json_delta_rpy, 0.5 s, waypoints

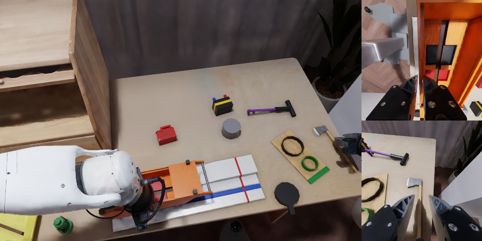R 443 -601 42, 69 14 -71, 19 -98 -1, 31. L 298 33 100, 2 -26 -96, 100 7 0, 7. Camera 88 -12 817, 54 -8 -84, -14 -99 0

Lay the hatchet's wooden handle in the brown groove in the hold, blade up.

{"right": {"rotation": {"roll": -0.1, "pitch": -0.1, "yaw": 0.0}, "grip": 0.37}, "left": {"position": {"x": 1.1, "y": 3.1, "z": -13.0}, "rotation": {"roll": 0.5, "pitch": -0.2, "yaw": -0.2}, "grip": 0.00}}
